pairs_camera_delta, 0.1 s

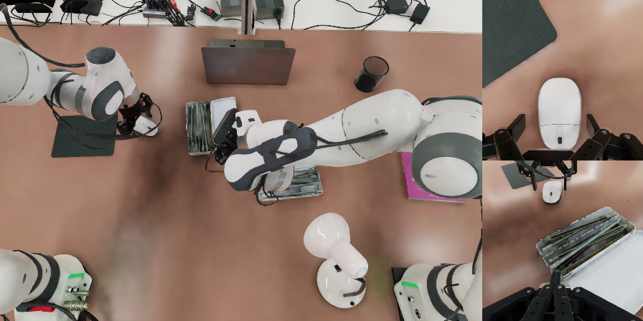R -83 -41 1012, -60 5 80, 43 -82 37, 1. L -346 -120 1076, -1 40 92, 48 -80 35, 86. Camera 965, 1 -39 -92

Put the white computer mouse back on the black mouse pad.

R: position x=-8 y=+2 z=+17 rotation rx=+1.2 ry=-0.2 rz=+1.2 grip=-1 | L: position x=+0 y=-2 z=+9 rotation rx=+0.0 ry=-0.1 rz=+0.1
